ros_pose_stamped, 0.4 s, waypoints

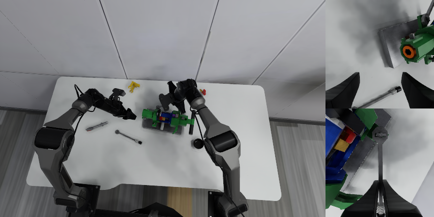R 453 -67 94, 15 22 -96, 86 44 24, 6. L 375 144 77, -2 -58 -81, -41 -73 54, 70. Camera 58 -45 958, 38 3 -92, 5 -100 -1
right_pose: {position: {x: 0.4533, y: -0.0671, z: 0.0942}, orientation: {x: 0.511, y: 0.849, z: 0.136, w: 0.009}}
right_gripper: {position: 0.0062}
left_pose: {position: {x: 0.3754, y: 0.1439, z: 0.0770}, orientation: {x: 0.930, y: -0.205, z: 0.053, w: 0.301}}
left_gripper: {position: 0.0703}

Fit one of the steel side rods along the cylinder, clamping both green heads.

right_pose: {position: {x: 0.4427, y: -0.0719, z: 0.0923}, orientation: {x: 0.581, y: 0.805, z: 0.122, w: 0.007}}
right_gripper: {position: 0.0000}
left_pose: {position: {x: 0.3754, y: 0.1439, z: 0.0770}, orientation: {x: 0.930, y: -0.206, z: 0.054, w: 0.301}}
left_gripper: {position: 0.0705}
